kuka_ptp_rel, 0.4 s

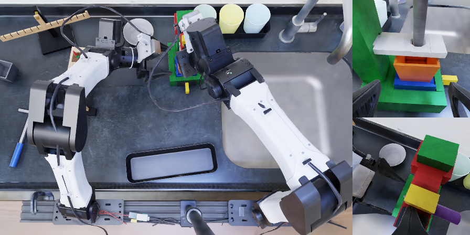R joints 30 93 82 -33 3 3, 411 -27 210, 62 29 -72, 42 -91 -1, 0. L joints -8 122 79 -14 66 57, 431 29 90, 8 -94 -34, -100 -8 0, 75. Camera 60 0 885, 24 0 -97, 1 -100 0

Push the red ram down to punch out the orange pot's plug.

R: PTP_REL {A1 -0.02, A2 0.74, A3 -3.50, A4 0.24, A5 -0.20, A6 -0.07}
L: PTP_REL {A1 0.03, A2 0.01, A3 -0.22, A4 0.21, A5 -0.25, A6 0.20}
L: GRIP(74.6)
